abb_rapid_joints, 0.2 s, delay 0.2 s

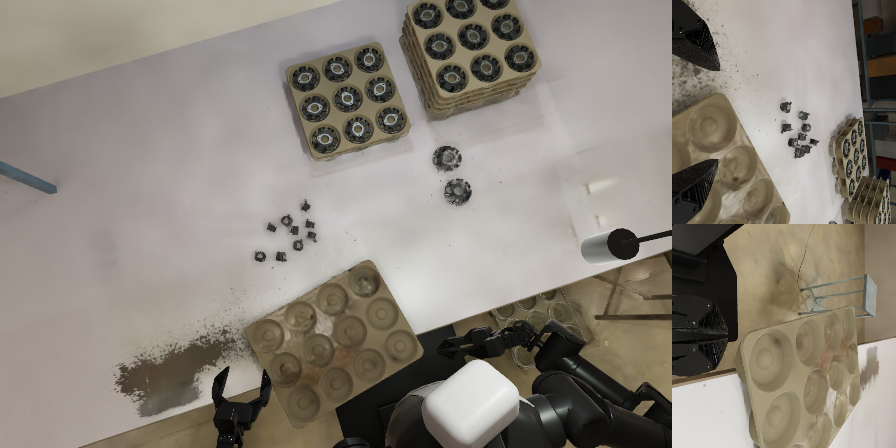R joints 53 -47 -2 -133 2 -2 52, 128 -99 55, 4 82 -57, 100 -4 1, 3. L joints 32 7 60 -141 1 46 -76, 272 439 181, 76 -31 -57, -37 -93 1, 92. Camera 334 166 1464, 18 -6 -98, -31 -95 0
T_ROB_R: MoveAbsJ [52.8,-46.7,-2.2,-132.7,1.8,-1.7,52.1], vmax, fine, tool0;
T_ROB_R: g_MoveTo 3.0;
T_ROB_L: MoveAbsJ [32.1,7.1,59.8,-140.6,0.6,45.6,-76.3], vmax, fine, tool0;
T_ROB_L: g_MoveTo 92.4;

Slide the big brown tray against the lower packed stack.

T_ROB_R: MoveAbsJ [56.1,-47.2,-1.6,-133.7,2.8,-4.8,52.0], vmax, fine, tool0;
T_ROB_R: g_MoveTo 1.5;
